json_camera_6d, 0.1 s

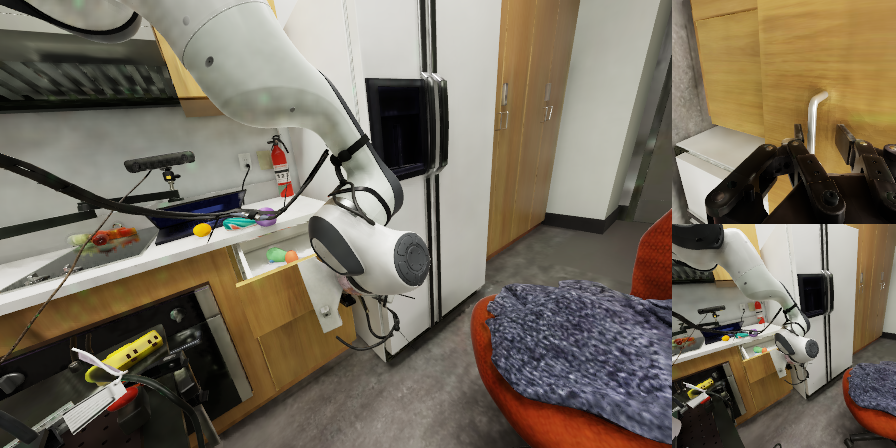R -20 151 578, -35 30 89, -38 -91 15, 36. Camera 355, -16 -94 -31
{"arm": {"position": [-0.020, 0.151, 0.578], "rotation": [-0.855, 0.284, -0.433, -0.381, -0.912, 0.155], "gripper": 0.036}}

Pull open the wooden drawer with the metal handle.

{"arm": {"position": [-0.016, 0.151, 0.581], "rotation": [-0.857, 0.285, -0.429, -0.383, -0.910, 0.159], "gripper": 0.037}}
